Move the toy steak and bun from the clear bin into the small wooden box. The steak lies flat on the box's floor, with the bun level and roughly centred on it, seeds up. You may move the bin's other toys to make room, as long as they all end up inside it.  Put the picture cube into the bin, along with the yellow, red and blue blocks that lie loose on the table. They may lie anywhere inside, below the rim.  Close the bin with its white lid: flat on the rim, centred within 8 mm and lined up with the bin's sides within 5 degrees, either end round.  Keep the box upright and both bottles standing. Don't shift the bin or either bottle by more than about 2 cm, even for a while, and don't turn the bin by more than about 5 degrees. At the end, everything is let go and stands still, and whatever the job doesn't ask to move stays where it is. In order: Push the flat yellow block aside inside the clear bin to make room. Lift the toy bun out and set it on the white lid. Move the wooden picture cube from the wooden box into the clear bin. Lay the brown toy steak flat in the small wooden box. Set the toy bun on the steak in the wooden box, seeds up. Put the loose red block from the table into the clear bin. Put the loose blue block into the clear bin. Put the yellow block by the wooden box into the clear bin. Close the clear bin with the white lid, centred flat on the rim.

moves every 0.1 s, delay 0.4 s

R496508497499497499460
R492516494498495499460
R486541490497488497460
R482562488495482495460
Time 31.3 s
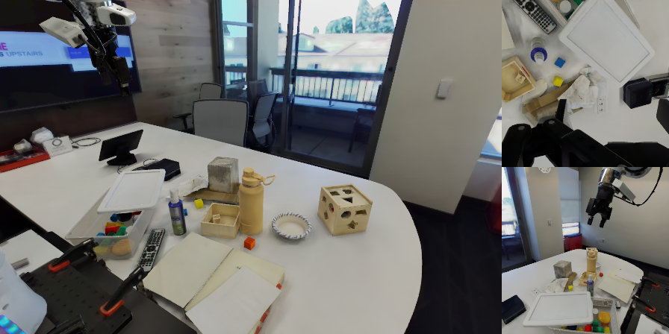C525 R404526430491596526422477558088e375450299

R479580487495478494460
R478589485494476493460
R478592484494476493460
R478592484494475493466
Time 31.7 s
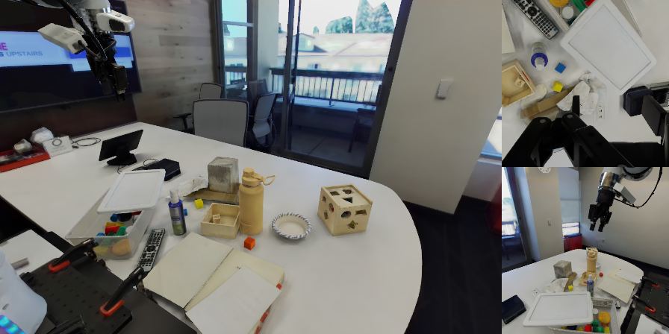C525 R401532429490597522419479554059e375450299

R477590484495476493476
R476590484495476493486
R476589483495478494500
R476590483495478495500
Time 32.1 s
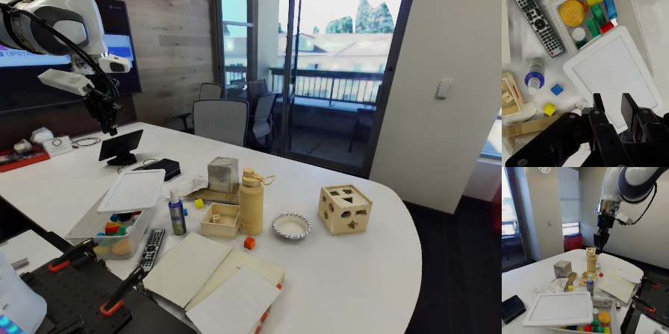C525 R394558424491599513408487537020e378449306

R476587484496480495500
R476586486496480496500
R479572488497485497500
R481559490497490499500
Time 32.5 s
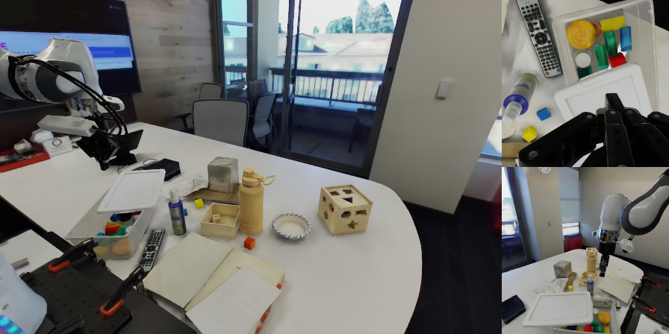C525 R386584418495600506401495516000e382448321

R488536496499495500500
R494518502
R498505507
R500499508
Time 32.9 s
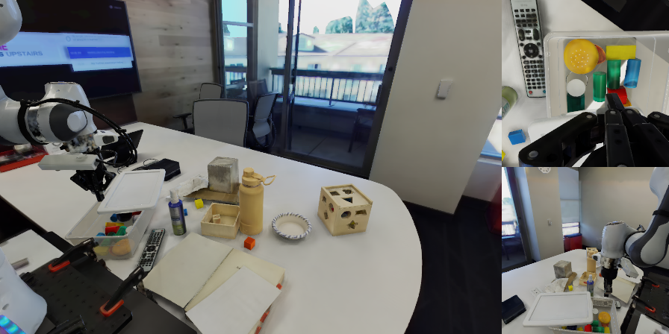C525 R380608412500600500400500496000e386451342

R500498507
R500498506
R500499504
R500499503
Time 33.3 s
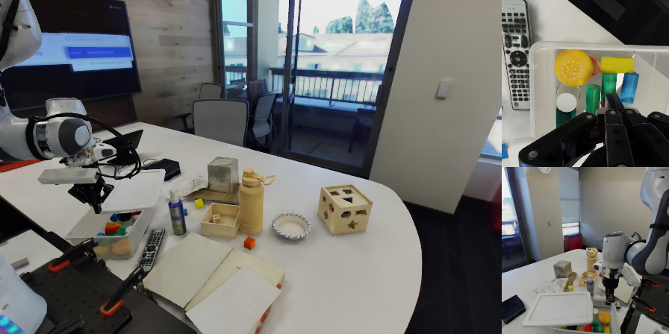C525 R378615410499600498400499493000e388455350

hold
hold
hold
hold
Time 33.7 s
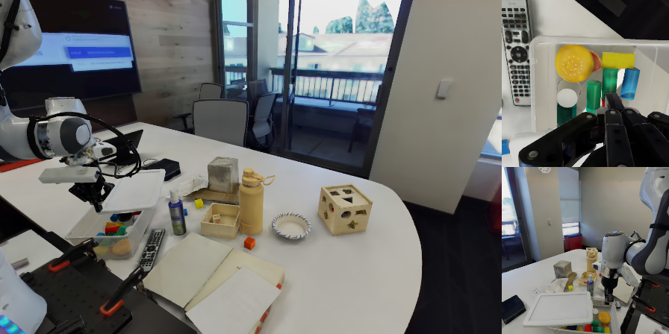C525 R378615411500600500400500493000e388455350

hold
R508509507500498500500
R515519515500496500500
R526534527499493500500
R533547537499491501500
R526549539498492501500
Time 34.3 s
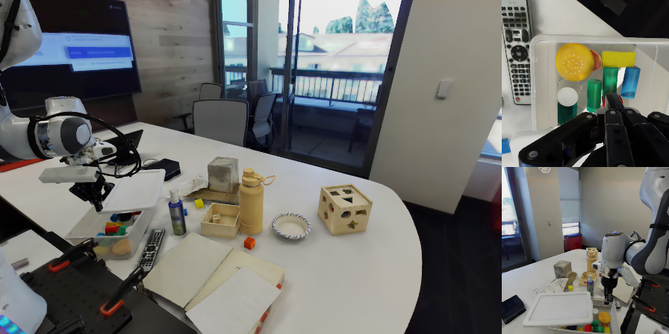C525 R378615412500600500400500493000e389455351

R516547538499493501500
R502534536499495501500
R492521535499496501500
R491510526500496501500
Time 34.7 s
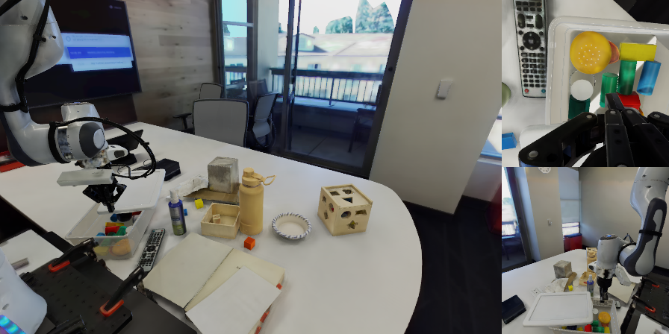C525 R385621418501600501401501489000e391460359

R493504515499497501500
R496501505498497500500
R499500500498498500500
R499500499498498500500
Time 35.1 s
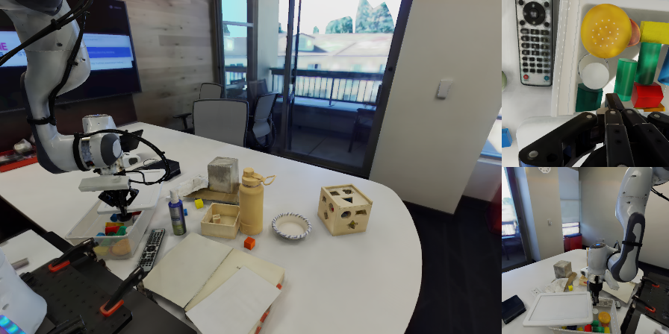C525 R387631428500600501401500486000e394469371

R499500498498498500500
R500500498498498500500
hold
hold
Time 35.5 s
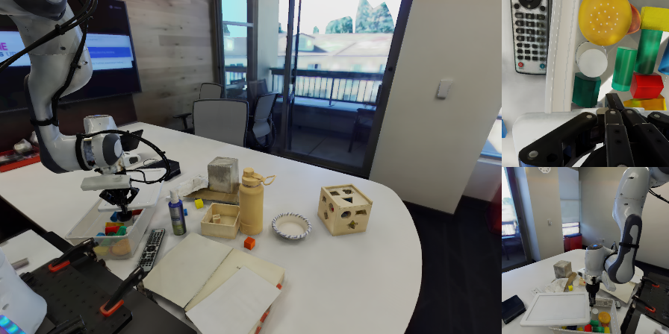C525 R386631431500600502401500486000e394470373

hold
hold
hold
hold
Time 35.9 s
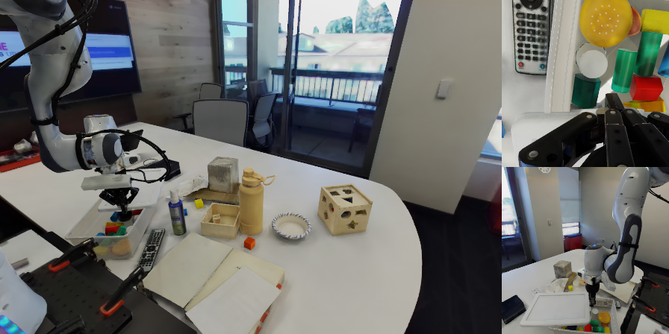C525 R386631431500600500401500484000e394470373

hold
R497504489495501502500
R495508478490501503500
R485520458480503507500
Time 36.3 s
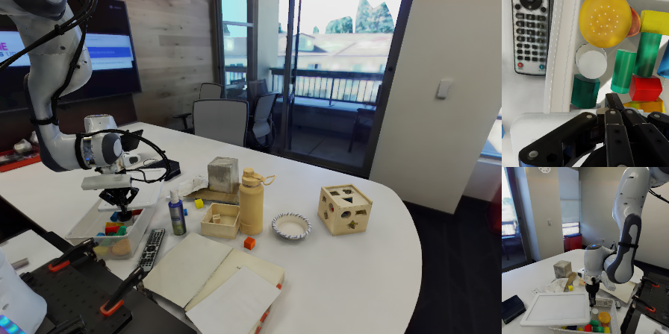C525 R386631431500600500401500484000e394470373

R477530444473504509500
R465540442472504510500
R457548446474504510500
R460546460481503508500
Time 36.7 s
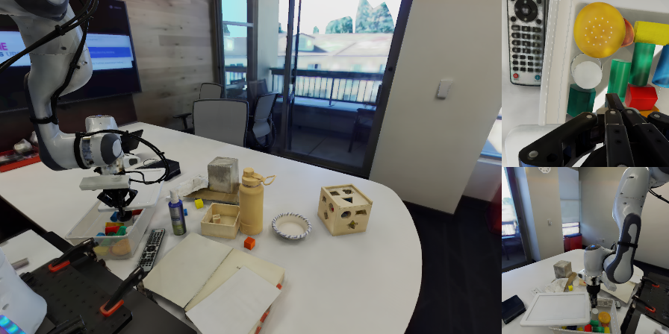C525 R385632426499600493401497485000e395471373

R467542471486503506500
R481530486492502503500
R492521497496502501500
R498514503
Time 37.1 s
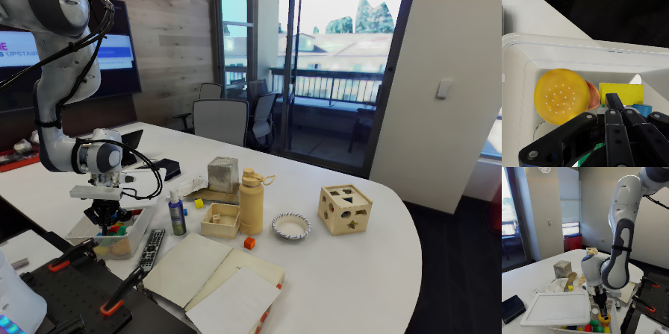C525 R375642408489593466402485490000e400477378

R501510503
R502510502
R502511501
R503513500
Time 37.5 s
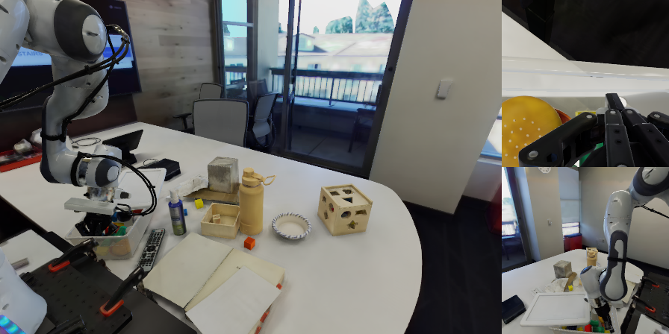C525 R368650402484589458402479493000e401486384

R503514500
R504513499
R505512499
R505510504504500497500
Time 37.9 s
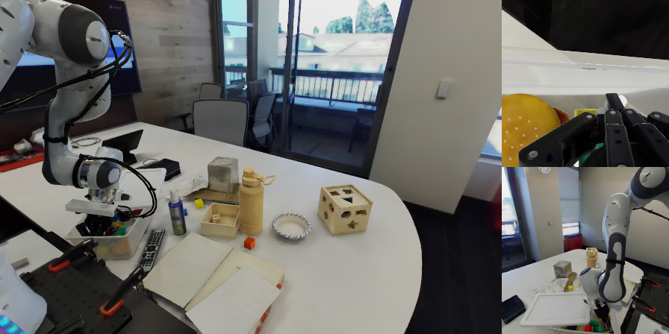C525 R367652403483589458402479494000e402488385

R505510508507501498500
R504509513511501498500
R504508516513502498500
R504507517515502498500
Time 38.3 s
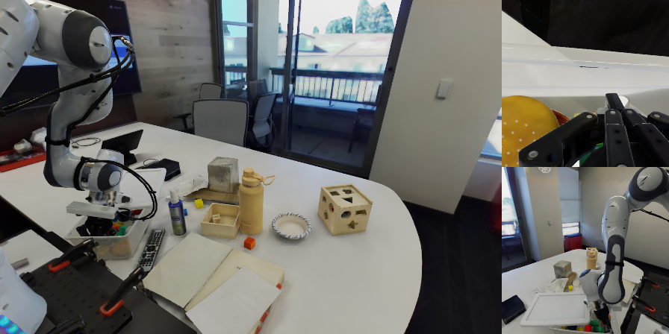C525 R367654402483589457403478495000e402490386

R504506517516502498500
R504505518517502498500
R503504519518502498500
R503503519518502498500
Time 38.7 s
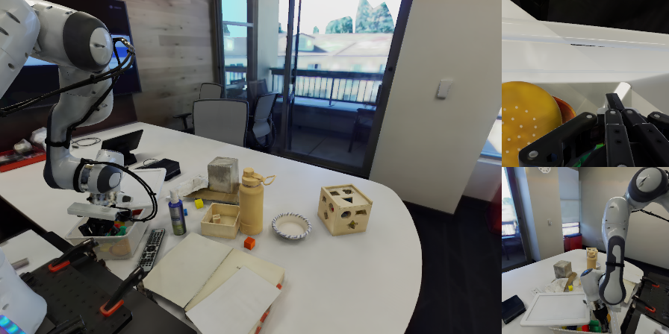C525 R367656407481591464402478495000e402491387

R503502518517502498500
R503502511512501498500
R503501504508500499500
R502494500506500499500
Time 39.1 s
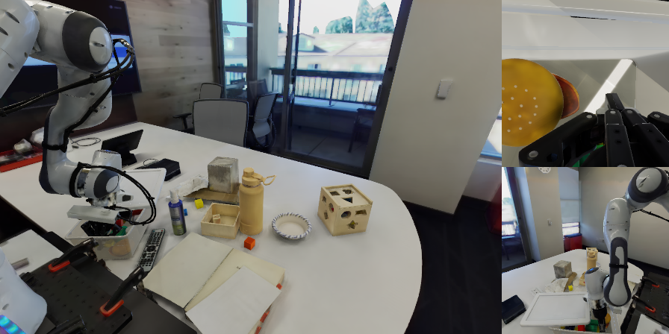C525 R367657412480596478402479496000e402491387

R502488498505500499500
R507479493504500494500
R511470488504499490500
R511472489504500490500
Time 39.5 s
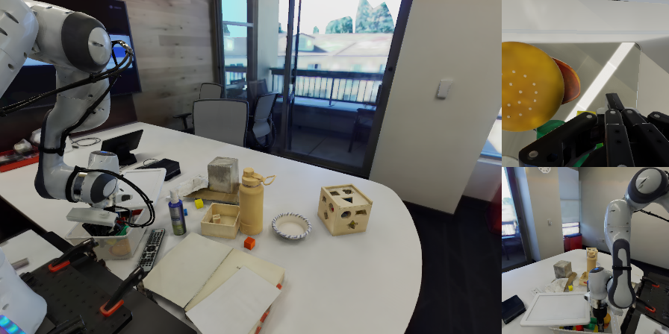C525 R367657416480597487402479495000e401491387

R507476492504501492500
R503482495503502495500
R504488496503502497500
R505492497503503497500
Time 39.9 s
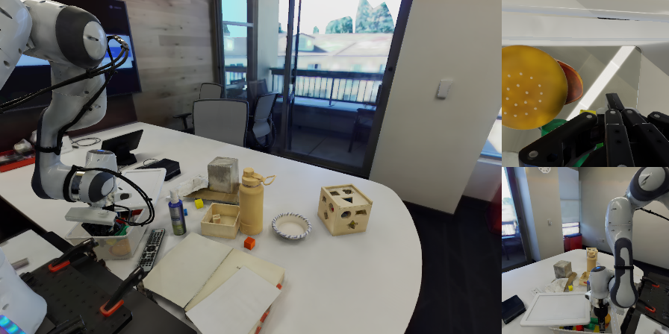C525 R368655414483598488402482493000e399489386

R504494497502502498500
R501495498
R499497500
R499499501
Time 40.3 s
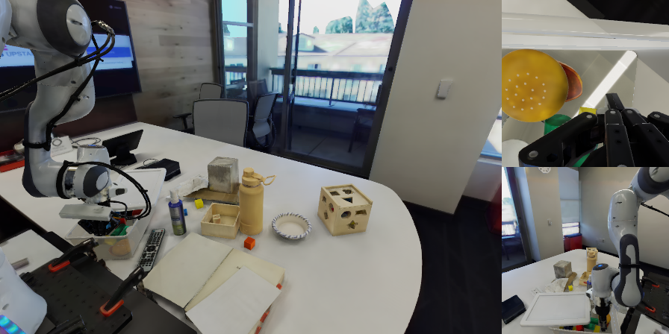C525 R369651413487599490401487493000e393484384

hold
hold
hold
hold
